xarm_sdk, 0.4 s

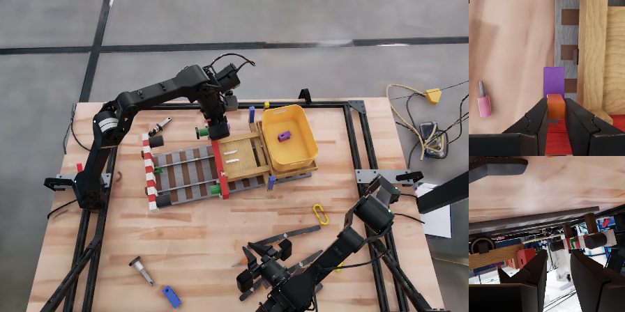R -168 -38 83, 69 61 -39, -57 79 22, 17. L 223 44 127, 3 -21 -98, -98 -21 1, 11. Camera -315 -10 1017, 43 1 -90, -1 -100 -1
right.set_servo_cartesian([-167.5, -38.0, 83.5, 150.5, 63.1, -170.7])
right.set_gripper_position(179)
left.set_servo_cartesian([223.3, 44.1, 126.6, 179.3, -12.1, -77.9])
left.set_gripper_position(122)

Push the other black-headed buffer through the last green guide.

right.set_servo_cartesian([-167.5, -38.0, 83.6, 150.5, 63.1, -170.7])
right.set_gripper_position(184)
left.set_servo_cartesian([223.1, 44.5, 123.4, 179.2, -11.8, -77.9])
left.set_gripper_position(251)
